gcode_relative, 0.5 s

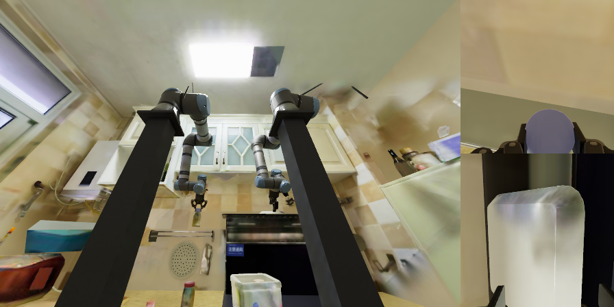R 655 -354 524, 76 0 -65, -65 -1 -76, 87. L 772 260 527, 68 15 -72, 21 -98 -1, 43. Camera -459 -25 305, 83 1 55, 0 -100 0

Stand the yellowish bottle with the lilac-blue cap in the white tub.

T1 G91 G1 X0.0 Y0.0 Z0.0 A0.0 B0.0 C0.0 S87.6
T2 G91 G1 X-3.5 Y-0.3 Z2.6 A0.0 B0.0 C0.0 S2.8
